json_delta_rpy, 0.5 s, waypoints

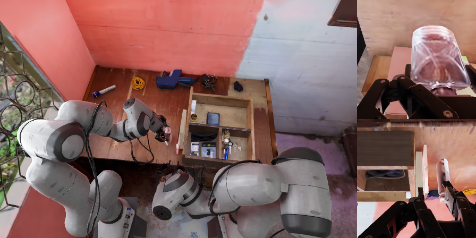R 206 11 184, 74 -9 -67, 12 99 0, 36. L 402 52 109, -1 -47 -88, 100 -2 0, 75. Camera -134 -18 1224, 49 1 -87, 1 -100 0

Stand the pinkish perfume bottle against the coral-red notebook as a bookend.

{"left": {"position": {"x": -18.6, "y": -26.7, "z": -11.0}, "rotation": {"roll": 0.0, "pitch": 0.0, "yaw": -6.2}, "grip": 0.63}}
